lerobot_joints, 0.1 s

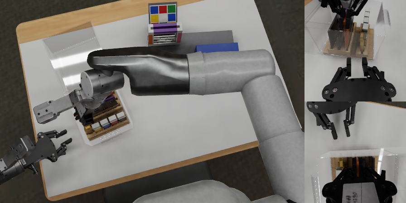R joints 80 2 -90 -81 42 56 39, 365 175 113, -1 42 -91, 99 15 6, 4. L joints -83 80 135 -93 -63 -38 -40, 324 235 66, 30 -89 -34, -95 -32 0, 22. Camera 116 32 1058, 24 -7 -97, -27 -96 0
{"right_j1.pos": 80.1, "right_j2.pos": 2.4, "right_j3.pos": -90.0, "right_j4.pos": -81.4, "right_j5.pos": 41.7, "right_j6.pos": 55.8, "right_j7.pos": 38.6, "right_grip.pos": 6, "left_j1.pos": -82.6, "left_j2.pos": 79.8, "left_j3.pos": 135.2, "left_j4.pos": -93.0, "left_j5.pos": -62.9, "left_j6.pos": -38.2, "left_j7.pos": -40.4, "left_grip.pos": 31}

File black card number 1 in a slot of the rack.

{"right_j1.pos": 80.1, "right_j2.pos": 2.3, "right_j3.pos": -91.1, "right_j4.pos": -81.2, "right_j5.pos": 43.1, "right_j6.pos": 55.1, "right_j7.pos": 37.4, "right_grip.pos": 0, "left_j1.pos": -82.6, "left_j2.pos": 79.8, "left_j3.pos": 135.2, "left_j4.pos": -93.0, "left_j5.pos": -62.9, "left_j6.pos": -38.2, "left_j7.pos": -40.4, "left_grip.pos": 32}
